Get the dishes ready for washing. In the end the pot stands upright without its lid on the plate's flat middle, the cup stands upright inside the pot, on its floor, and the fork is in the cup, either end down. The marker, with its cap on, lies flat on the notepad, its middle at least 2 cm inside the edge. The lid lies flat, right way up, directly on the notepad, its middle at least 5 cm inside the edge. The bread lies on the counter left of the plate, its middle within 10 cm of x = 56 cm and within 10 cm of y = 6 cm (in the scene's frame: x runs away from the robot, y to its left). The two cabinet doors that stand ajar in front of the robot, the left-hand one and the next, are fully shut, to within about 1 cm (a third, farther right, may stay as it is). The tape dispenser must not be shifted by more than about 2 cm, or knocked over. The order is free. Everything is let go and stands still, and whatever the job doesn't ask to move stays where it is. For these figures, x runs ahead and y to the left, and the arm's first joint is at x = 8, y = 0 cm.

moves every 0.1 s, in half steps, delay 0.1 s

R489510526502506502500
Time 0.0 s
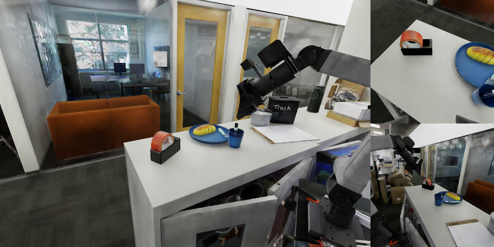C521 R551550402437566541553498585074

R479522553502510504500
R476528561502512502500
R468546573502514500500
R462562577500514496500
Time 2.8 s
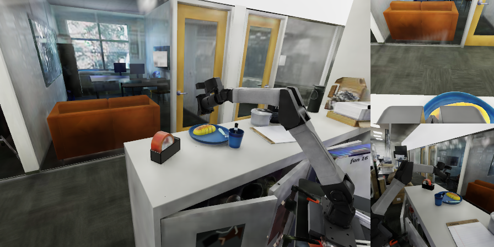C521 R518577480456544578587500549000

R501564538494512494500
R509564528492512492500
R513566520490510490500
R510568518488510490500
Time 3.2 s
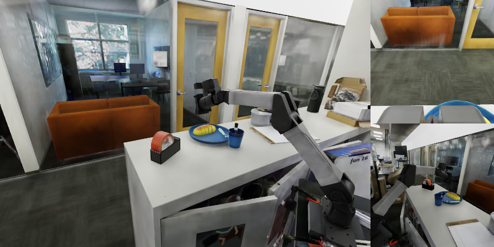C521 R516577485458540581589501546000

R511570520488510490500
R511576520488510488500
R512582518486510488500
R516582514486508486500
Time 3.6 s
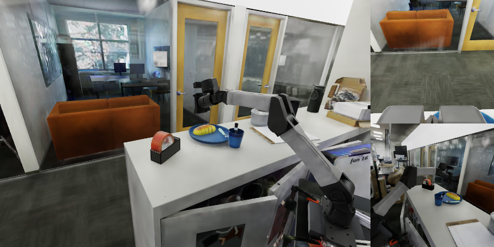C521 R514577488458538582590502544000

R518578508486508486500
R520574503486508486500
R518570504486506488500
R516570504486506488500
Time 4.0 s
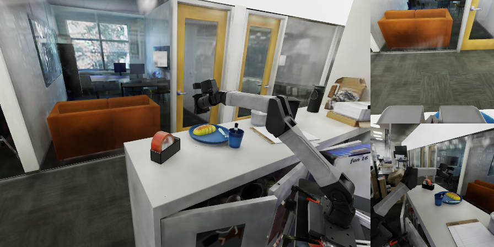C521 R514578488459539583590502544000

R516570504486506488500
R514564504488506488500
R512548500490504490500
R506522498496502496500
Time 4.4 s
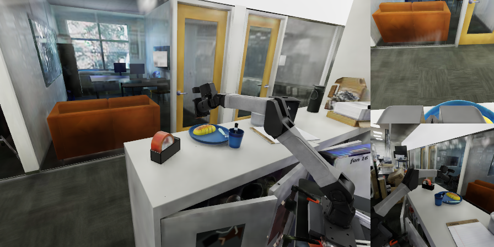C521 R516586489463545581591500542000

R502494500
R498482502
R496482502
R498482502
R496482502
R498484502
R498484500
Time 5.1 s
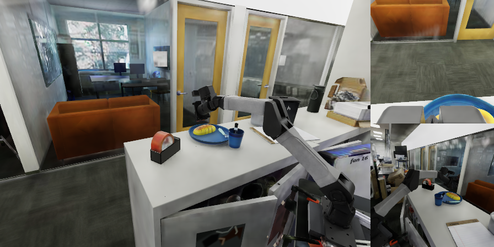C521 R517589488464548580591499541000

R498486500
R500482500
R500480500
R500480500
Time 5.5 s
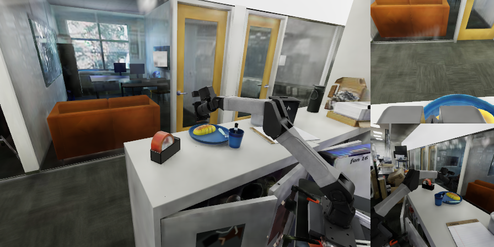C521 R517590488464547580591499541000

R500482498
R500484498
R500490498
hold
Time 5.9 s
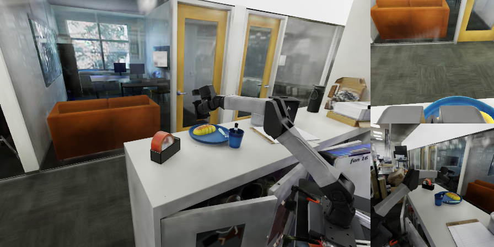C521 R517587489464546581591500541000

R500504500
R500508500
R500508500
R486524516500500500500
R473540533504500504500
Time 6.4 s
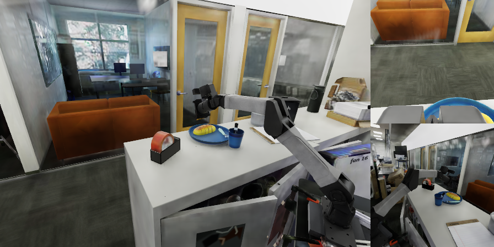C521 R517586489464545581591500541000

R473560533502500502500
R481602525494500494500
R492626512488500486500
R496624508486500486500
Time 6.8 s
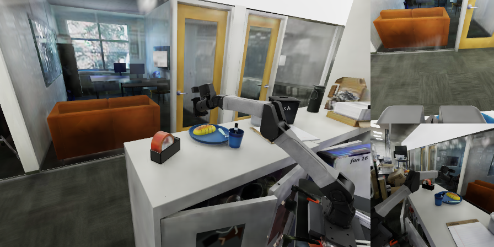C521 R513585492462540583591502541000

R504592494490500490500
R510572482492500492500
R515558470492500492500
R515510466
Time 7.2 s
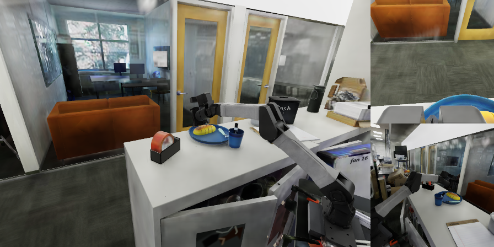C521 R515600490465548580591499541000

R517490462
R517494462
R507494478
R503498480
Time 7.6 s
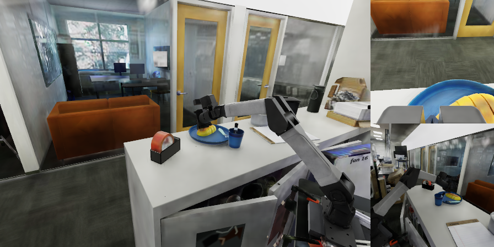C521 R520600485465549580591499540000

R503500480
R507502476
R503502480
R500504484
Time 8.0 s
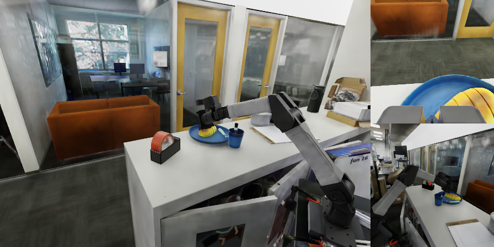C521 R522599483465547581592499540000

R502506484
R506508482
R507510480
R508512482
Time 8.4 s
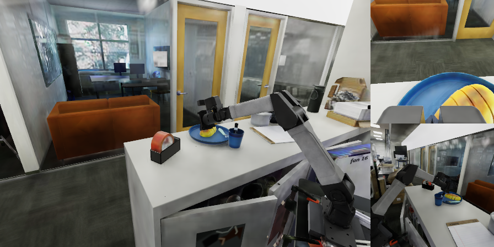C521 R524599481465546581592500540000

R502510486
R500512490
R498512492
R498512492
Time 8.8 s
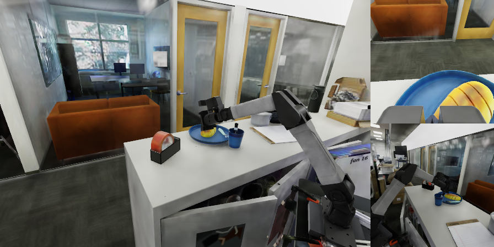C521 R525599480464546582592500540000

R498510492
R498510492
R498510492
R498510492
R498510492
R498510492
R500508494
R500506496
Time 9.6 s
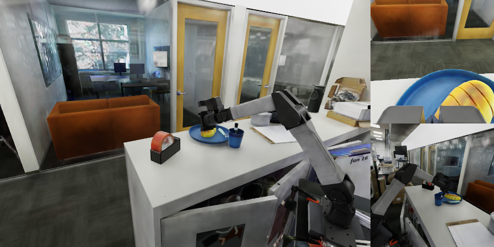C521 R524600479464546581592500540000

R502504500
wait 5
R500466504
R500430508500502500500
R504426508500518504500
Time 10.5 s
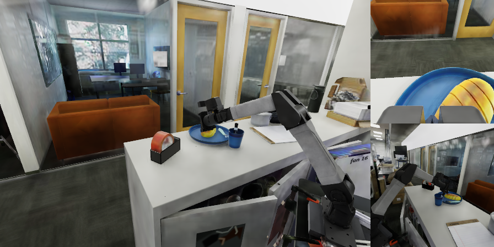C521 R525599479465549580591499540000

R508434510502532510500
R518464504500542510500
R522486497498548510500
R520494497498550510540
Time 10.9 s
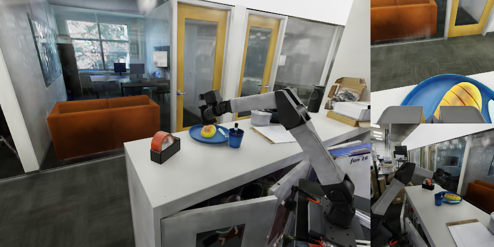C521 R526592480475548584596501527000

R520494503500552512540
R520500507500554512540
R520520507498554510540
R516540506494540504527
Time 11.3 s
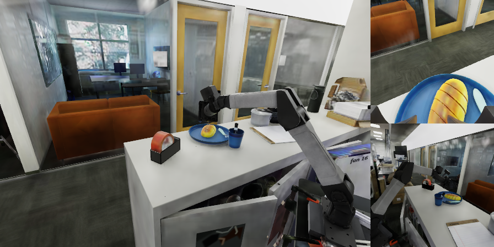C521 R529585479493546589600508504053

R518554502492538502517
R520554499492542502500
R516544502494540504500
R512538500494538504500
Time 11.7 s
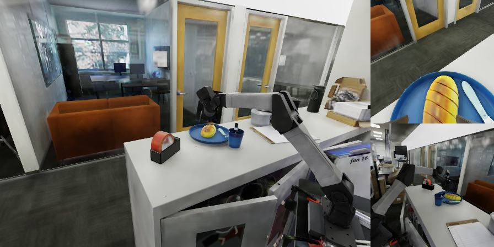C521 R532587480509548587598512484075

R510538496496526500500
R506540498496516498500
R504544496496508494500
R496540500496504496500
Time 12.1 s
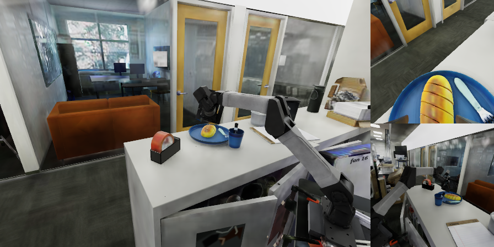C521 R534587479519549585595514471075

R492538504
R490536504
R490530504
R492518502
